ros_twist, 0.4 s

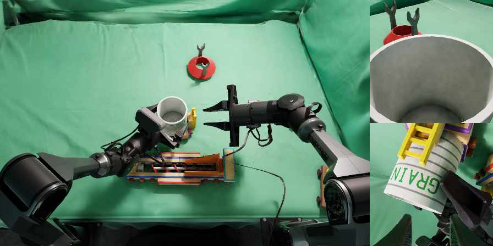R 306 -81 155, 16 85 -51, -94 -1 -33, 30. L 334 23 98, 74 -61 -27, -63 -77 1, 99. Camera 0 0 851, 38 -2 -92, -2 -100 1

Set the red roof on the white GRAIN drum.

right_twist: {linear: {x: 0.090, y: -0.026, z: -0.111}, angular: {x: -0.74, y: -0.77, z: 0.20}}
right_gripper: {position: 0.029}
left_twist: {linear: {x: -0.062, y: 0.051, z: 0.019}, angular: {x: 0.00, y: 0.00, z: 0.00}}
left_gripper: {position: 0.100}
